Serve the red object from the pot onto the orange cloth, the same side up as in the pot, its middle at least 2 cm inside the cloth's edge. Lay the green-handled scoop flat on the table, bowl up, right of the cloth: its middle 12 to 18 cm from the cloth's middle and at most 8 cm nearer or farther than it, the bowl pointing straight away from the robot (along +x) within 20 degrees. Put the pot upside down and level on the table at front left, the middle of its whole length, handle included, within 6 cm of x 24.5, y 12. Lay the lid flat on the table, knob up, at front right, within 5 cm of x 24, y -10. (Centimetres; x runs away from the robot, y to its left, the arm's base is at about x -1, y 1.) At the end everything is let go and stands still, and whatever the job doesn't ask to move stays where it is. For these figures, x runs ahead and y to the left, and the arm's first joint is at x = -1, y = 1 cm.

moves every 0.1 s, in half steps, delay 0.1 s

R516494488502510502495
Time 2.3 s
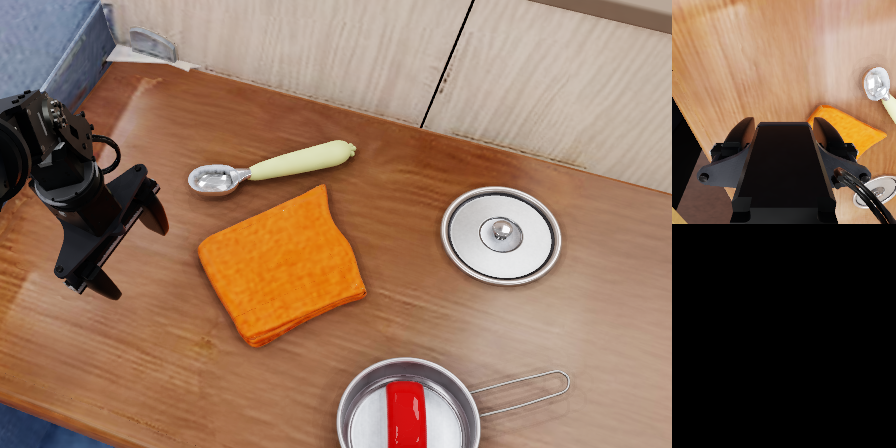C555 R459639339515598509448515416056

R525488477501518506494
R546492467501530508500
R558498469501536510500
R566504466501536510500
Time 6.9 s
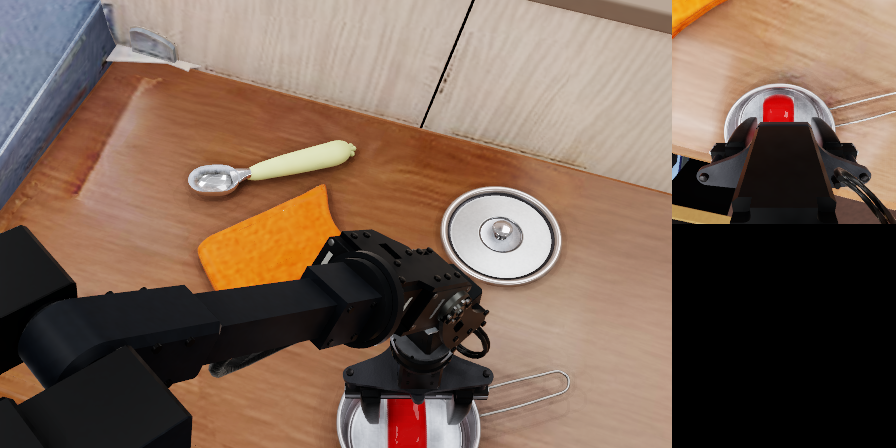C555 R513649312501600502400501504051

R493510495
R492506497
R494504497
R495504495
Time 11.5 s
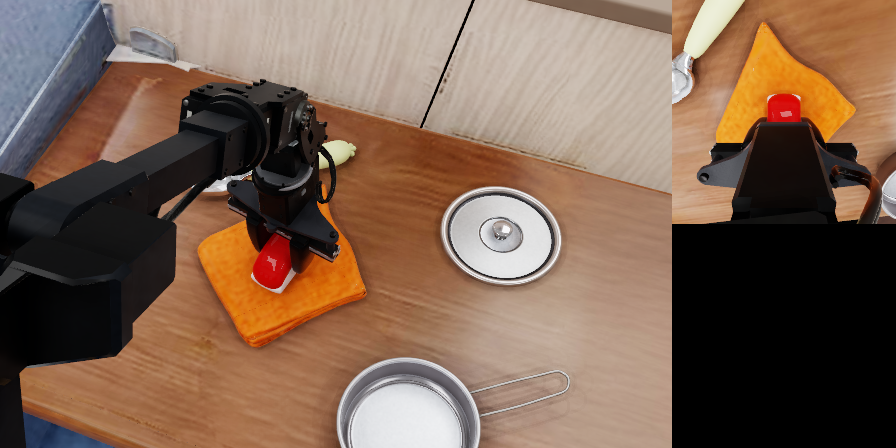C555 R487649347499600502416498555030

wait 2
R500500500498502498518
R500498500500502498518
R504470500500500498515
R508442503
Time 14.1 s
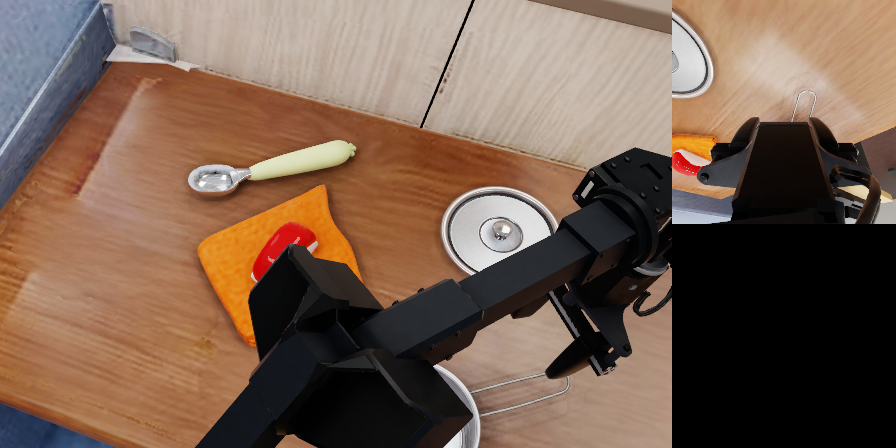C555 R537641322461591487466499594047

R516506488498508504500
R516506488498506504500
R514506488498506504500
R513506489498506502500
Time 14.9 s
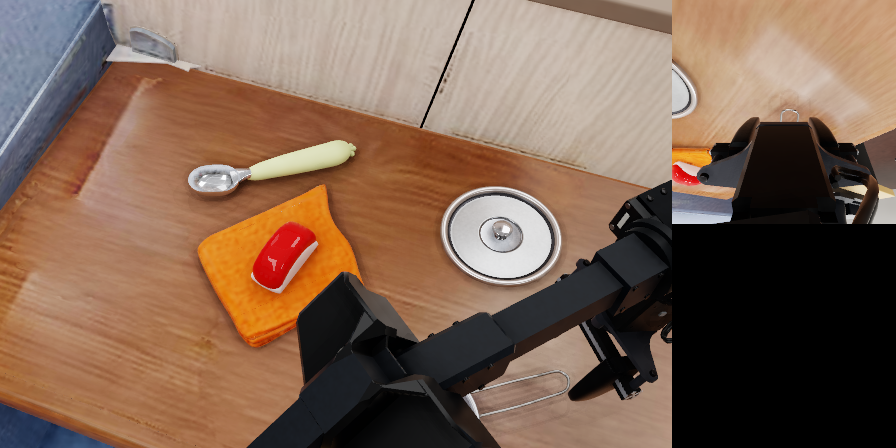C555 R541645320458590487471501596047

R502496496
R502494496
R502494496
R502494496
R502496498
hold
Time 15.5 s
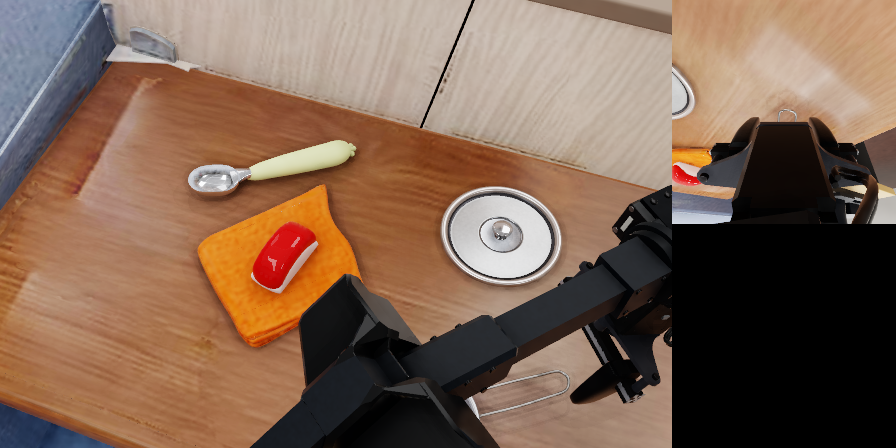C555 R541644319458590487472501596047

hold
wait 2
R494508497
R490514497
R490514499
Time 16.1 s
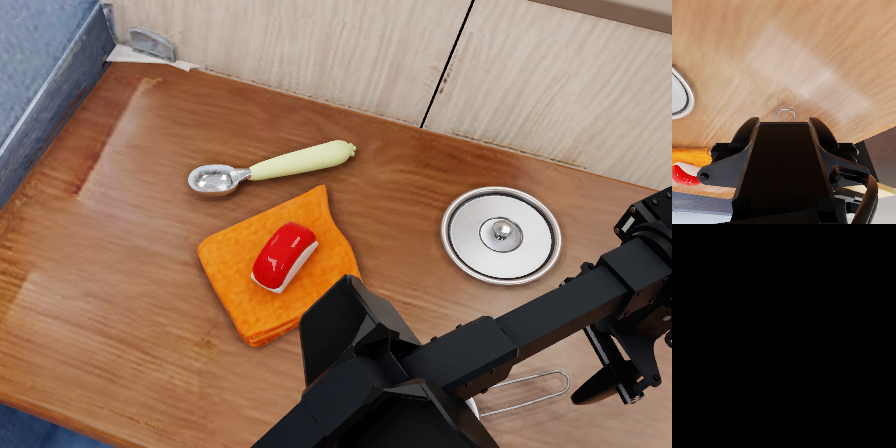C555 R540646319457589486472501596047

R494508501
R494508501
R492512501
R490514503
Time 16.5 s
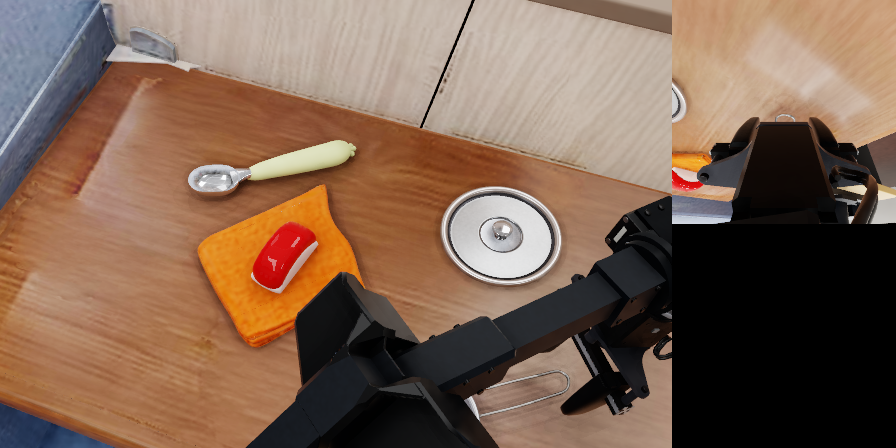C555 R539648318457589487473501596047

R492510503
R494504503
R498502502
hold
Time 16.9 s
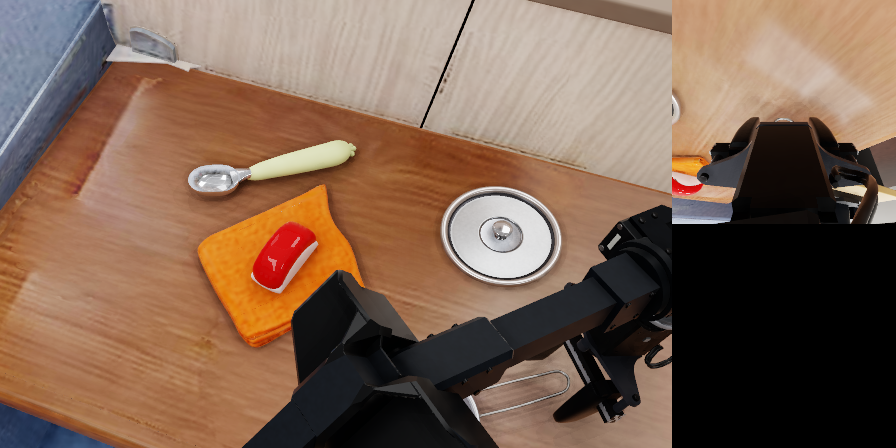C555 R539649318457589486473502596047

hold
R498502504
hold
hold
hold
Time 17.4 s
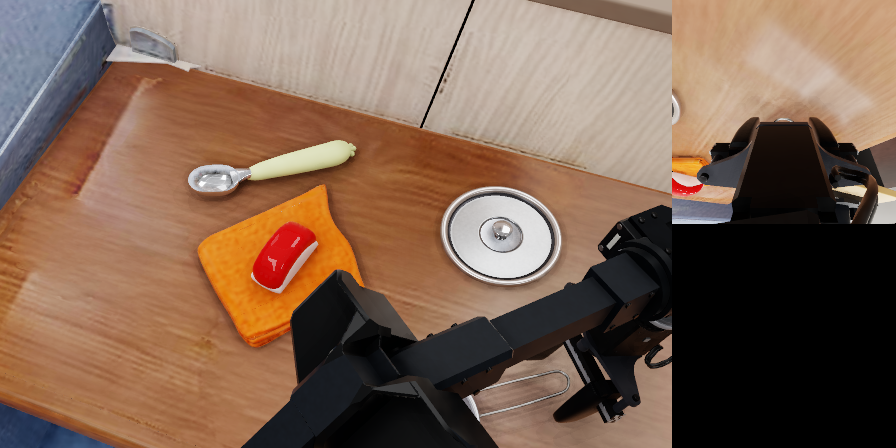C555 R539649318457589487473501596047

R500500500500500500460
R500500500500500500460
R500500500500500500468
R500500500500500500481
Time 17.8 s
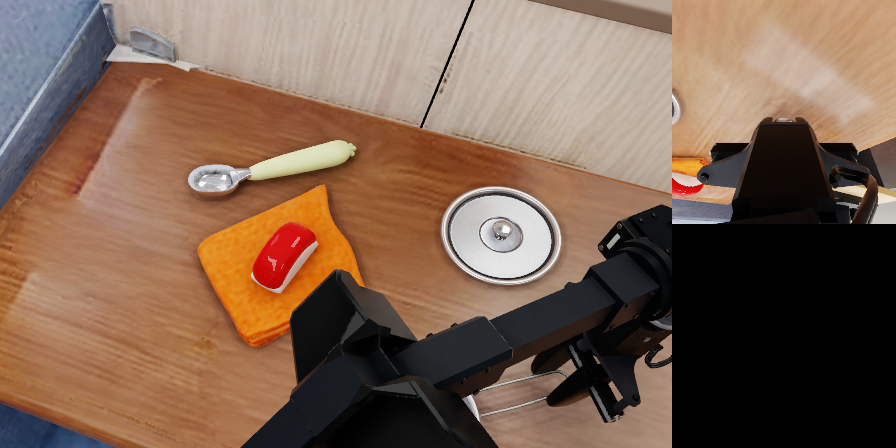C555 R539649318457589487473501596021

R500500500500500500481
R500500500500500500481
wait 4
R500476500500496498490
R500450500500494496490
R500436500504484486490
R498434500507474479490
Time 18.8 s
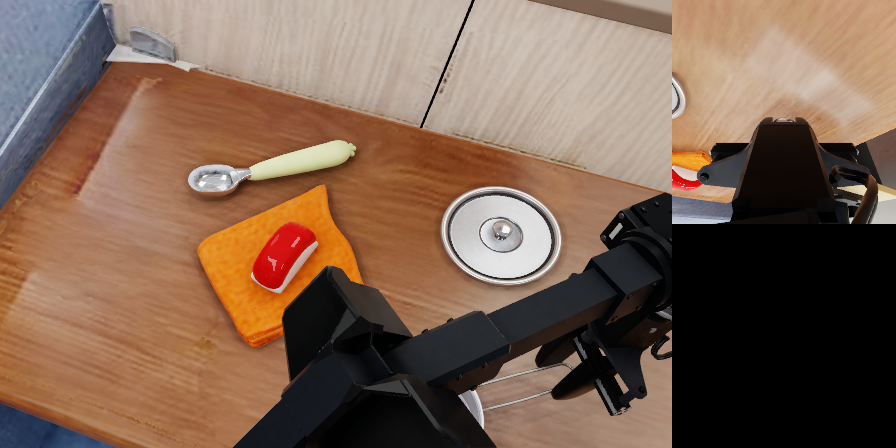C555 R539644317460591487471501596021

R491436505511470477490
R483438508513468477490
R475440507513468477490
R469444508513468479490
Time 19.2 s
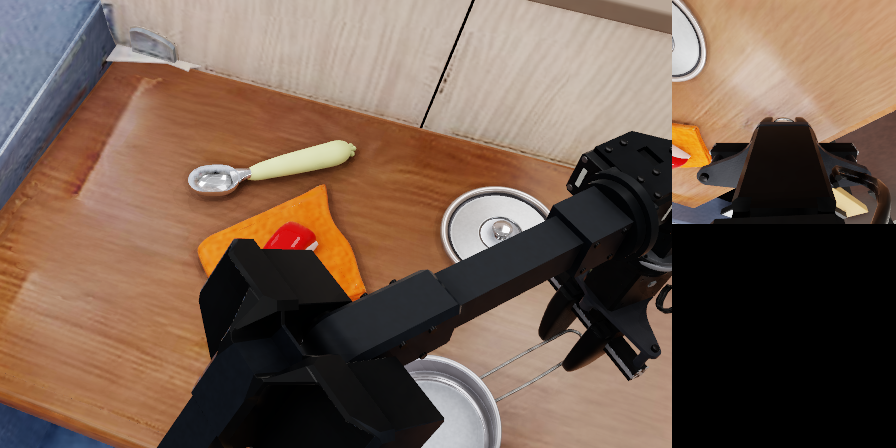C555 R537631318479597488450500587021

R460448511513468479490
R454454511514468480490
R450460512516466482490
R446464514518468482490
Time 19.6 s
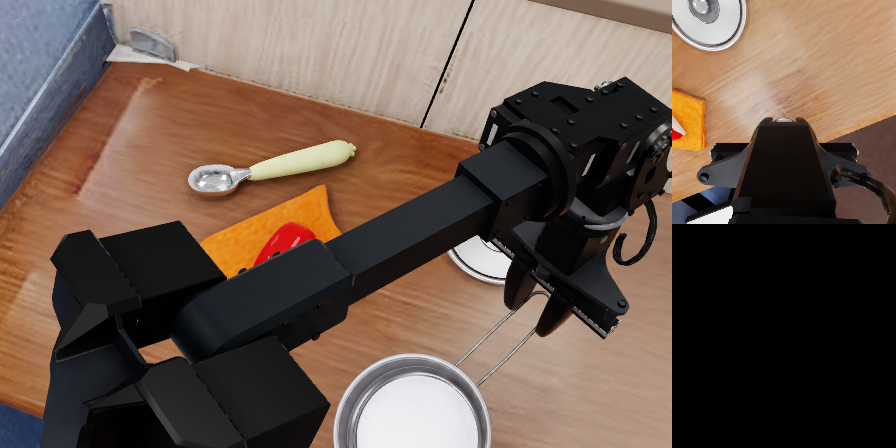C555 R530624320493600495435499576021

R444470516518468484490
R442470515518468484490
R442470515522468486490
R442470515523468489490
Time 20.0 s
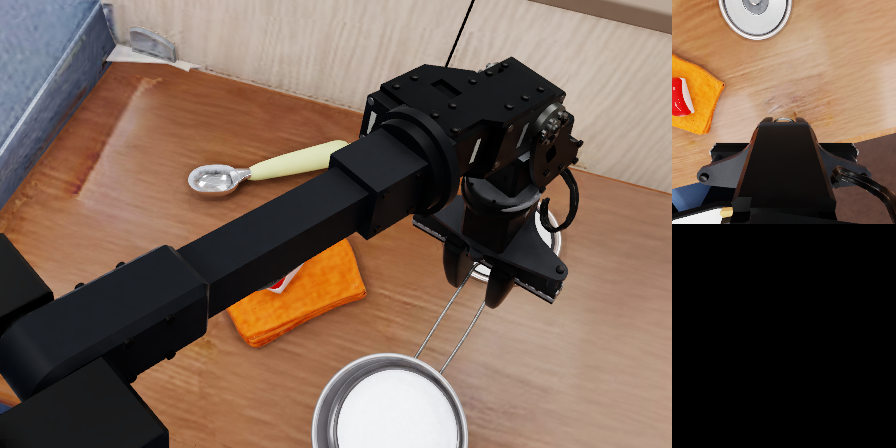C555 R521619322505600507419500559021

R442470515523468489490
R442468515523468489490
R442470513523468491490
R444472514525470493490
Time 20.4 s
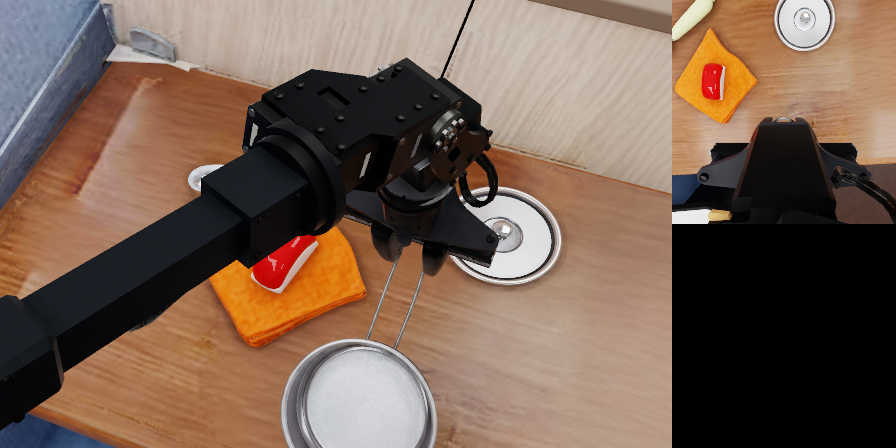C555 R509613325509596527407499537021

R444472514525470493490
R442472513525468493490
R442472513525468497490
R442472513526470499490
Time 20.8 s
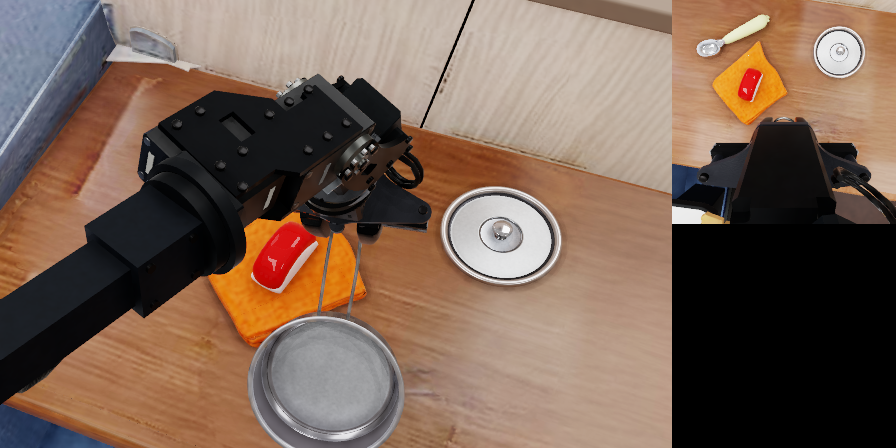C555 R499609328506590542402498518021

R444476514526470499490
R442480513526470499490
R440484515526470501490
R438486513524470503490
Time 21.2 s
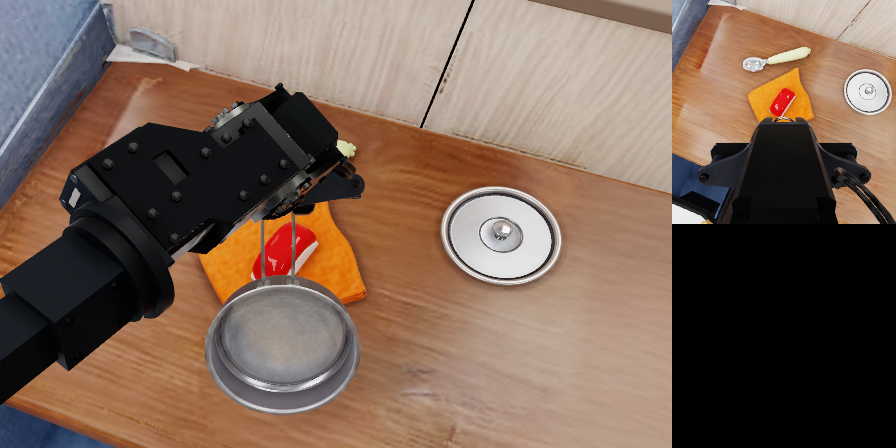C555 R486605331493580560400497493021

R438490511526470505490
R438492513526468505490
R440498513523470507490
R438500513523470509490
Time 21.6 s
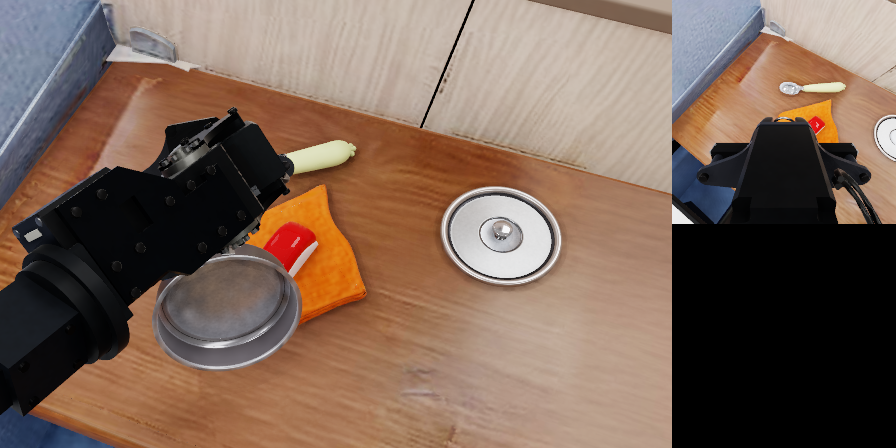C555 R474604334475567570405496470021

R438504511523470511490
R436508511523470511490
R434508510521470513490
R436508511518468514490
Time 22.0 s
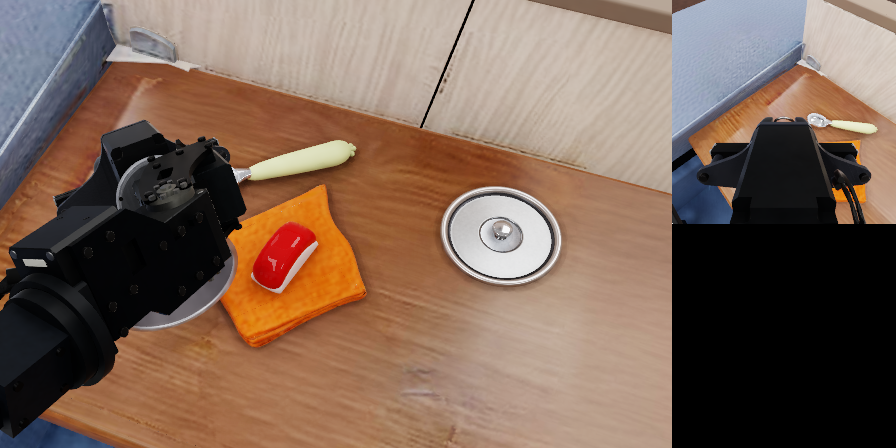C555 R462604336458552574413499451021

R437506509518466516490
R435506508516466518490
R437510509516468520490
R437514509516468520490
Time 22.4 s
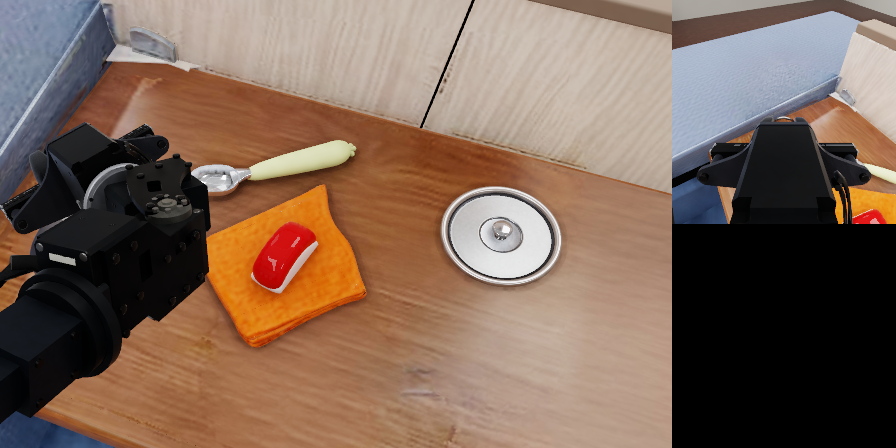C555 R450605339437536568426498432021

R447526502514468520490
R458536497512468522490
R500542482503482512490
R534542470498494504490
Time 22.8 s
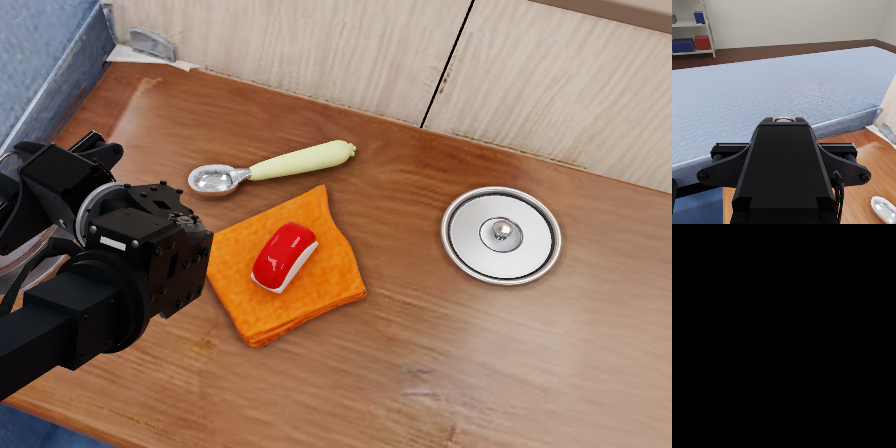C555 R442610338421524557441497419021

R549536463496500500490
R557538464496502498490
R559544463495502495490
R561554461491504493490
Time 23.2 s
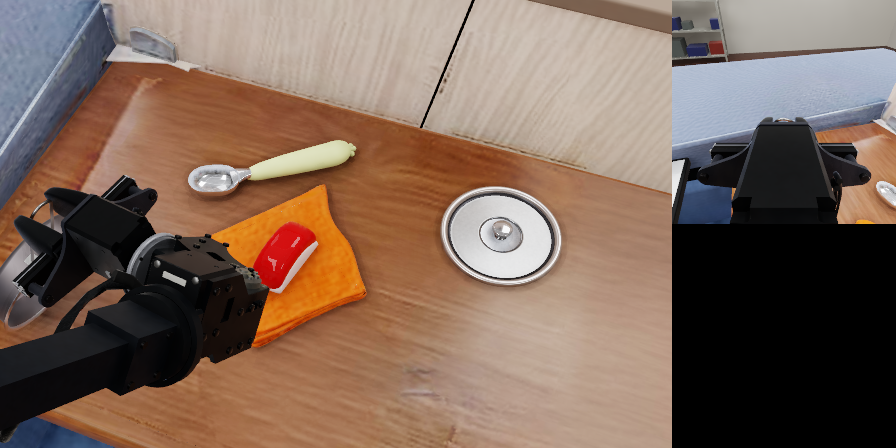C555 R451615331419521554444498417021

R539544474491504493490
R533550476490502497490
R536556472495500493490
R540566466490500497490
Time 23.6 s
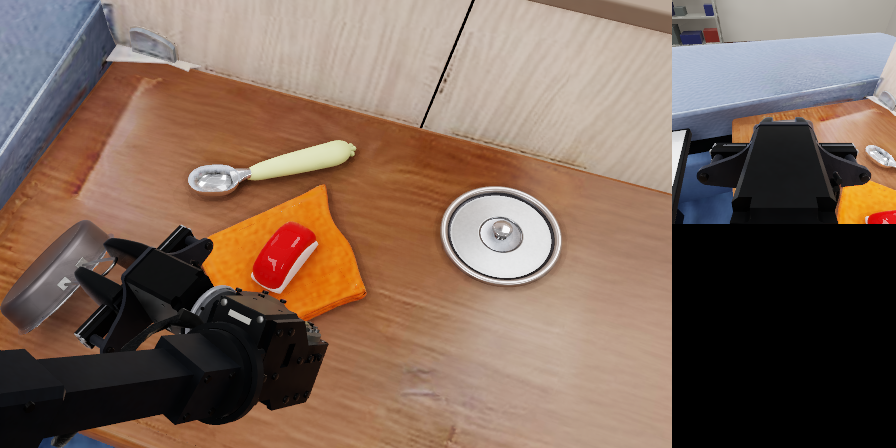C555 R459624326421527555443499418021

R525542479492500499490
R522544484494502499490
R522552486496500496490
R522554486492500497490
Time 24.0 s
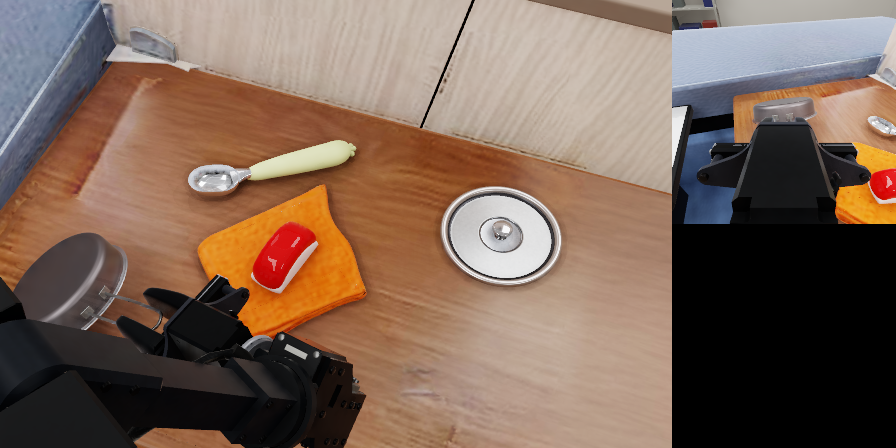C555 R464631323421529554442497418021

R520546488494500497490
R513534491
R509528495496498498490
R508528497496498496490
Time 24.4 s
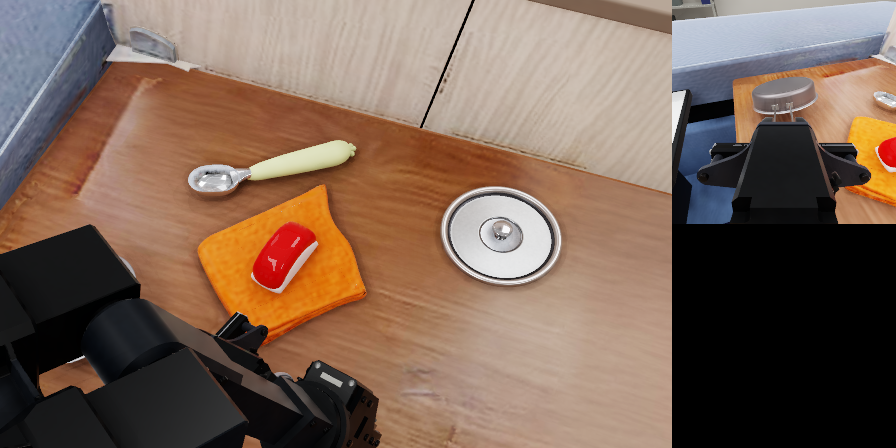C555 R466639320422531554442494419020

R506526497
R506522497
R506520499
R508520499499498494490
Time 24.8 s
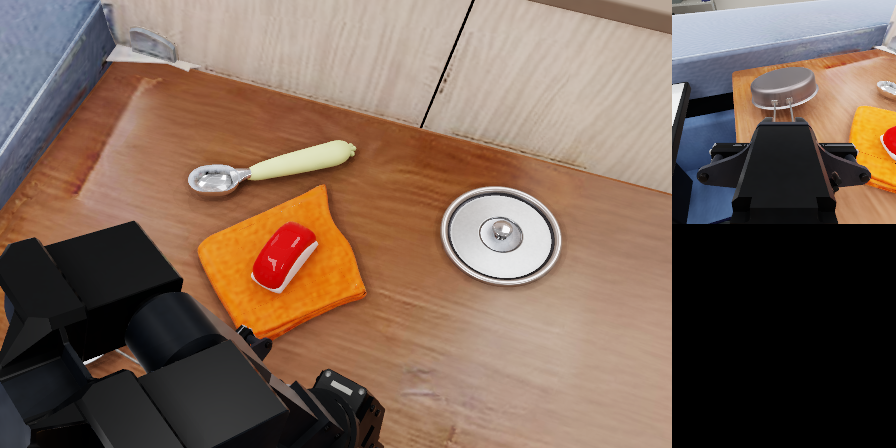C555 R466643320422531554442493419020

R508520499499498494490
R506518499
R506512499
R506508499
